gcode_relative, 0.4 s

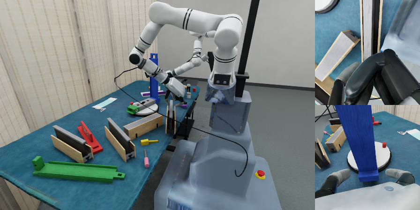R 425 -202 138, 23 87 -44, 94 -32 -14, 66, tips -4 83 135, -13 139 153, -15 87 76, -34 79 72, -51 80 66. L 225 138 138, 18 6 -98, -94 -28 -19, 30, tips 2 91 124, 21 120 149, 21 87 84, 37 78 73, 54 80 67. Camera 1 906 486, 34 -85 -40, -93 -37 -1

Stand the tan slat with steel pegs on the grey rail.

T1 G91 G1 X0.0 Y0.0 Z0.0 A0.0 B0.0 C0.0 S69.5
T2 G91 G1 X2.3 Y1.1 Z-16.1 A0.0 B0.0 C0.0 S26.7
